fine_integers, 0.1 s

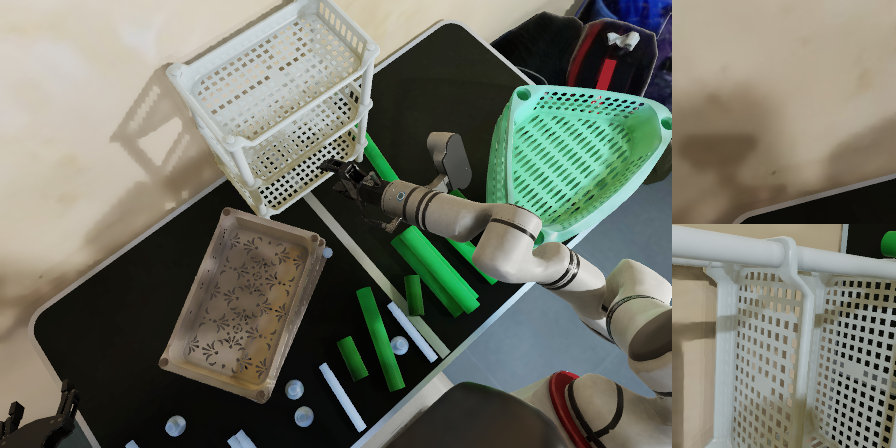R 443 -203 203, 81 17 -56, -55 -10 -83, 48. L 423 335 249, 79 -21 -58, -27 -96 -2, 63. Camera 190 5 908, 25 -21 -95, -64 -77 0
44267,-20257,20333,-17500,14442,-7457,4815,42294,33468,24907,26753,-3773,13813,6280

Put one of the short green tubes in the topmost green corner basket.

42473,-18350,18576,-19295,13862,-6673,4712,42294,33468,24907,26753,-3773,13813,6280
